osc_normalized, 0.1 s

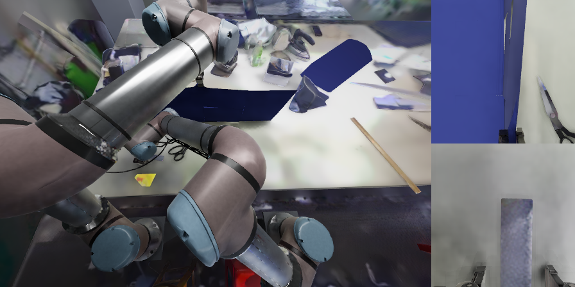R 379 348 13, 0 0 -100, 98 -18 0, 60. L 588 47 310, 0 0 -100, -100 1 0, 9. Camera 77 13 769, 44 -4 -90, -4 -100 2

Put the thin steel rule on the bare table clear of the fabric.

[-0.002, 0.000, -0.007, 0.000, 0.000, 0.000, -0.32, 0.000, 0.000, 0.000, 0.000, 0.000, 0.000, 1.00]
